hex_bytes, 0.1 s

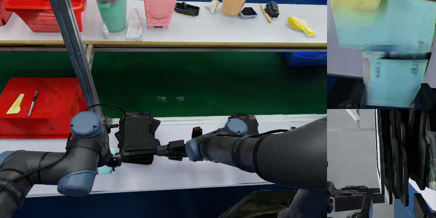R 37 779 368, -100 8 1, 8 100 0, 42. L -163 776 287, 0 100 0, 98 0 21, 56. Camera 904, 5 81 59, 100 -6 0

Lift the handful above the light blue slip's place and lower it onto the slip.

80380081E800800800863800800800800800800D27
